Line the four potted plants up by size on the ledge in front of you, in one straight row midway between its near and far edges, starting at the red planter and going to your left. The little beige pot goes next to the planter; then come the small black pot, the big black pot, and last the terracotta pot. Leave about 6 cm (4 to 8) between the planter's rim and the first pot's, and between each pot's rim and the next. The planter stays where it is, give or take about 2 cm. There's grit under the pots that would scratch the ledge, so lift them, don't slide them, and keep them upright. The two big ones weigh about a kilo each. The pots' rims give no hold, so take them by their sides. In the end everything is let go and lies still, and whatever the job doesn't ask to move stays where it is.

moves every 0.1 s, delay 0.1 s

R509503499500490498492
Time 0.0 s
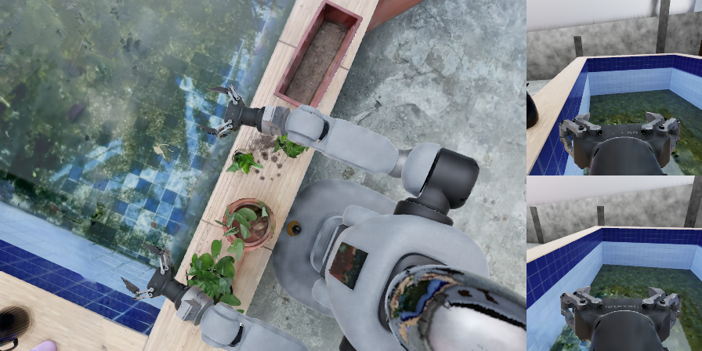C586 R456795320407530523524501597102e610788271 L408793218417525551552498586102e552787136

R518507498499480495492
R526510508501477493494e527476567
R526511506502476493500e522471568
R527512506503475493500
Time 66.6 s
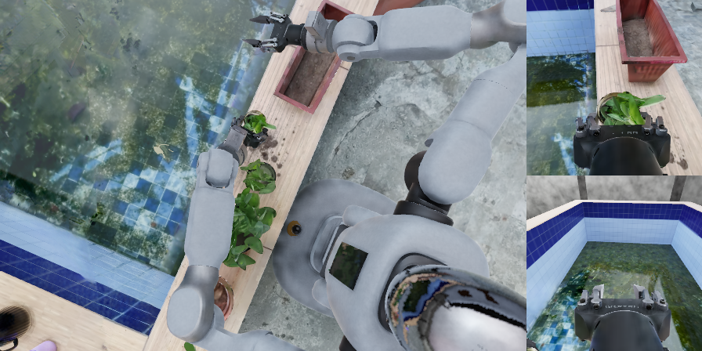C586 R489782369417549527531501595055e631708336 L496831318533576556589496454068e463742188

hold
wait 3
L507493492500502500490
L514487484500504500490
L529483476500506500490
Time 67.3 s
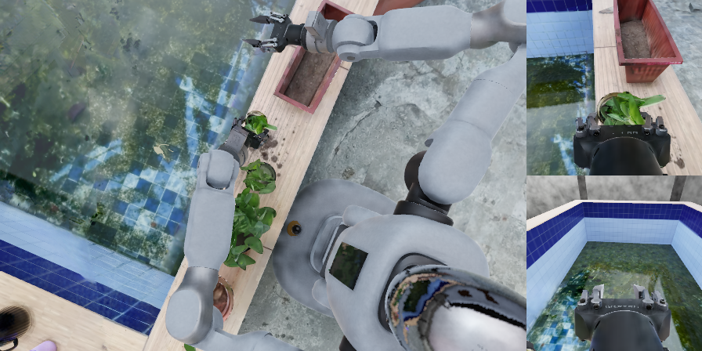C586 R489782369417549527531501595055e631708336 L497829316533576556588496452068e462741187

L541483473500507500490
L542508483500505500490
L534533494e508515506
L520542496499500499490e509514509
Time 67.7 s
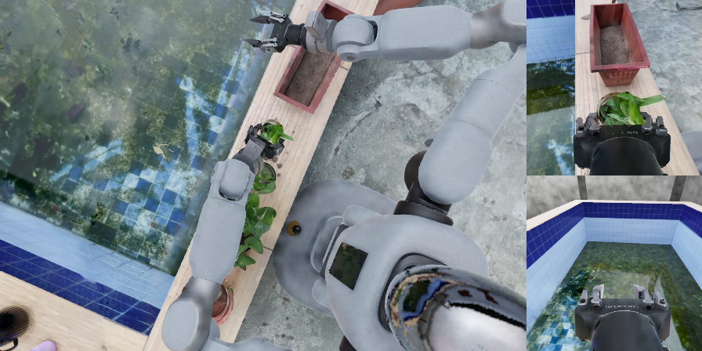C586 R489782369417549527531501595055e631708336 L510828310536575555585498447068e461741182

L507533498
L498522499
L500516499
L500508499
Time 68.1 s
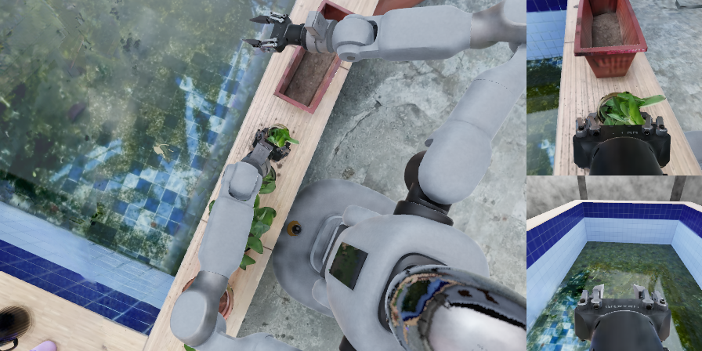C586 R489782369417549527531501595055e631708336 L514839309537575555585497447068e463746185

L500504499
L501502498
L501502498
L501502499
L501502499
L501502499
L501501499
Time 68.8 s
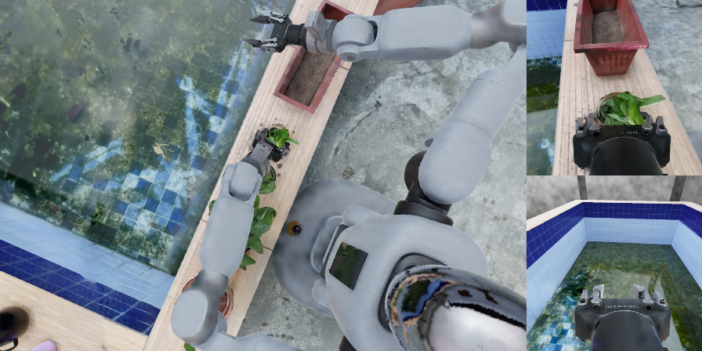C586 R489782369417549527531501595055e631708336 L514840309537575554585497447068e464746185

hold
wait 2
L501500500500500500516
L501500500500500500516
L501500500500500500513
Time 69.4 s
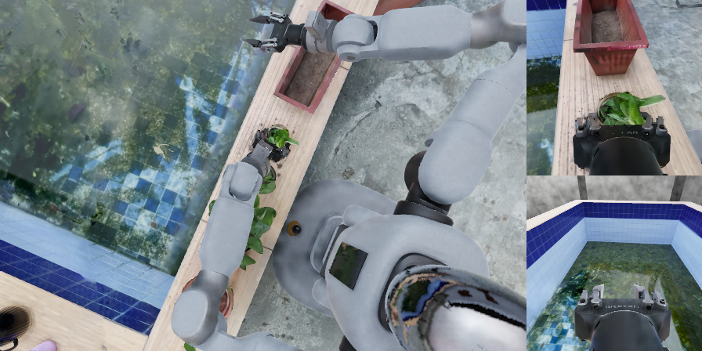C586 R489782369417549527531501595055e631708336 L514840309537575554585497447069e464746185

L500501500
hold
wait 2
L495491493
L491481487
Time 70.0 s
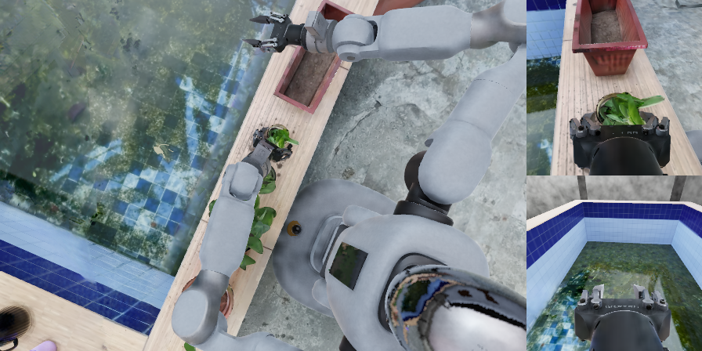C586 R489782369417549527531501595055e631708336 L514840309537575554585496447082e464746185

L485466480501498500500
L485454478502497499500
L482444474503495499500
L482440472504494499500e484467453
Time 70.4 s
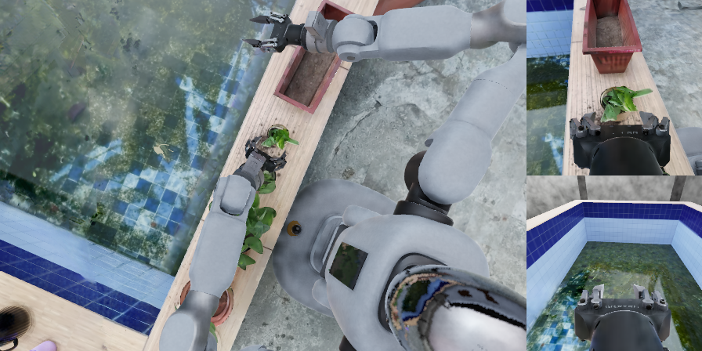C586 R489782369417549527531501595055e631708336 L507828299535575556587496450082e458739172

L480440469504492499500e488465449
L480444467504491499500
L478451464504489498500
L473452465505488499500e505471442
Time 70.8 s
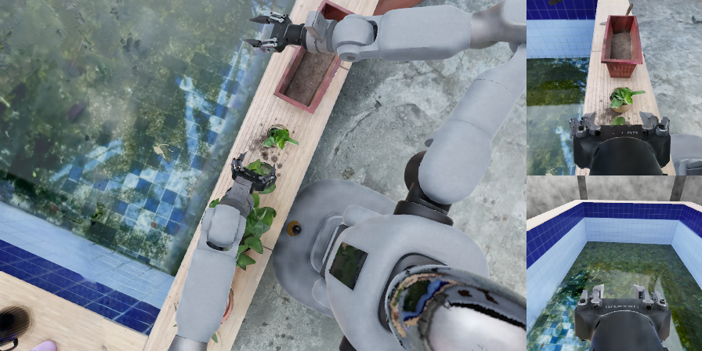C586 R489782369417549527531501595055e631708336 L497807286528572563593496463082e455728151

L470459462504487500500e510469442
L468465459504487500500
L468473456503487499500
L464473458504486500500
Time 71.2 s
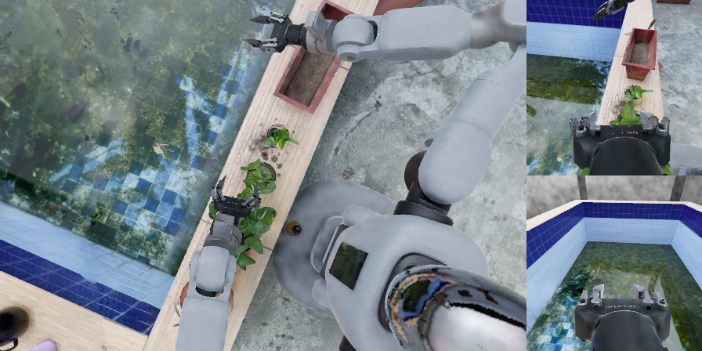C586 R489782369417549527531501595055e631708336 L483793270516569571598496481082e460718127

L462475459504486500500
L462479457503485500500e536482450
L460481457503485501500
L462486455503485501500
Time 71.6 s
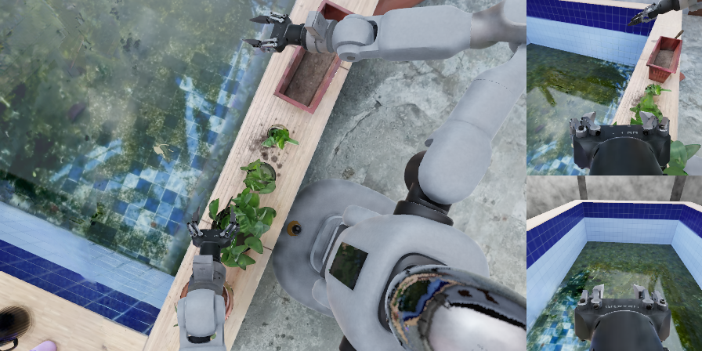C586 R489782369417549527531501595055e631708336 L466784252500565576600497502082e474712105

L463489454503485500500
L462490454502484500500
L460491454502484500500
L460491455502484501500
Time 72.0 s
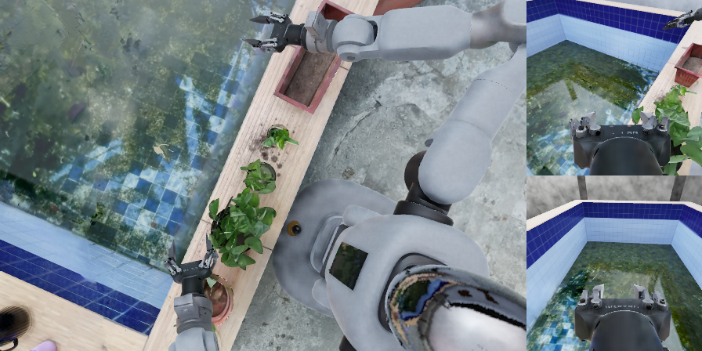C586 R489782369417549527531501595055e631708336 L450780233483563576597496524082e491708090

L458492454502484501500
L457492454502484502500
L456494452502484502500
L456495452502484502500
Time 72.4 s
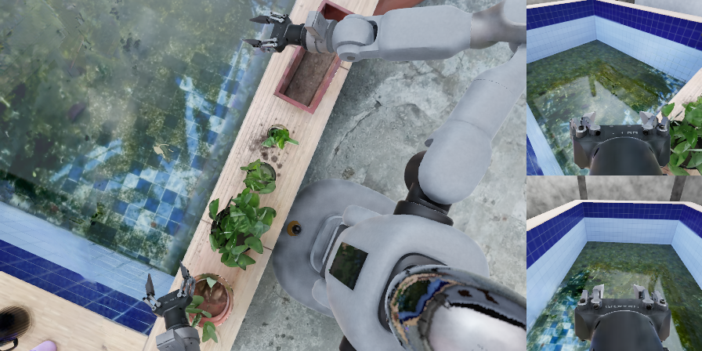C586 R489782369417549527531501595055e631708336 L433778214466561572589496545082e504705083

L456498451502483502500
L457500451502483501500
L460502452501484500500e511489497
L461501453501485501500e507489498
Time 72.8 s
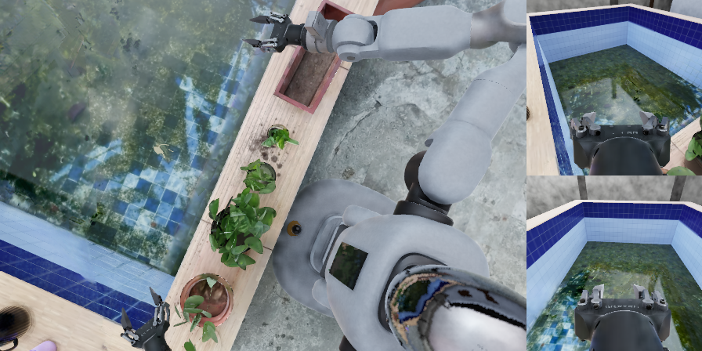C586 R489782369417549527531501595055e631708336 L416777195450558564577496564082e513703080

L464497460500487502500
L468498464500488502500
L475497474501491502500
L480498478501493501500
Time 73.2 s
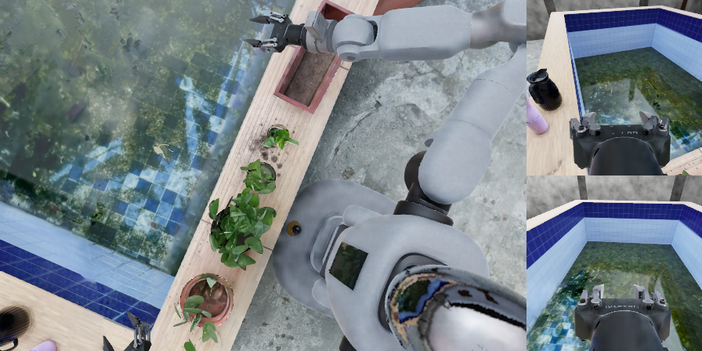C586 R489782369417549527531501595055e631708336 L403778180438557554564497576082e514700079

L490500488500497500500
L496500494
hold
hold
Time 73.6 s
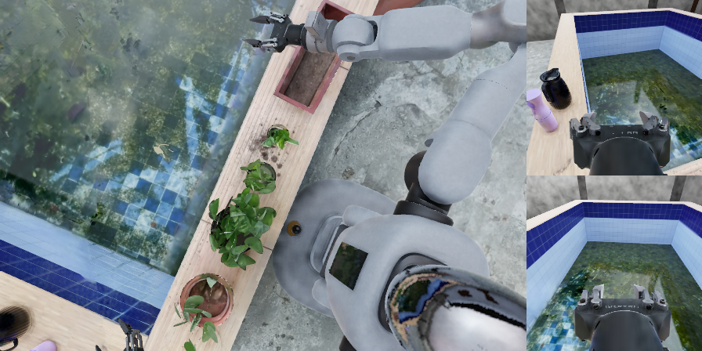C586 R489782369417549527531501595055e631708336 L399777176436556552561497579082e514700079

hold
hold
hold
hold
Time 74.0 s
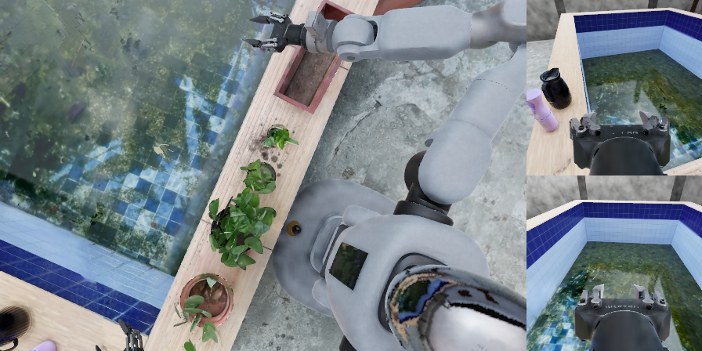C586 R489782369417549527531501595055e631708336 L399777176436557552561497579082e514700079

hold
hold
hold
hold
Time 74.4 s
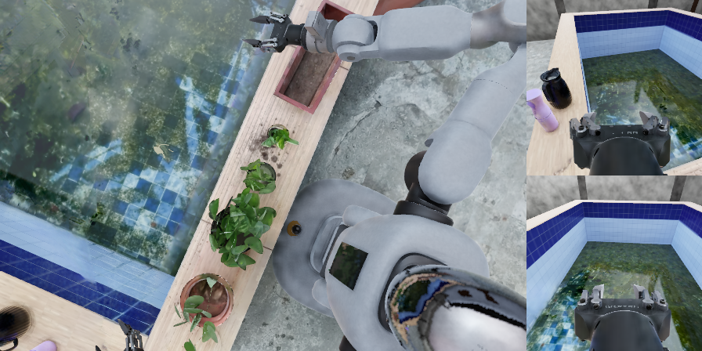C586 R489782369417549527531501595055e631708336 L399777175436557552561497579082e514700079

hold
hold
hold
hold
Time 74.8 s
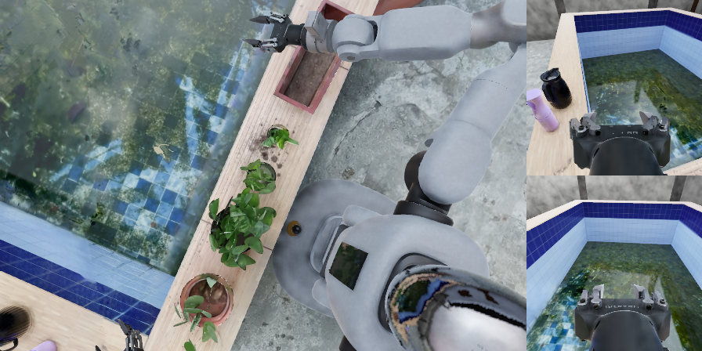C586 R489782369417549527531501595055e631708336 L399777175436557552561497579082e514700079

done
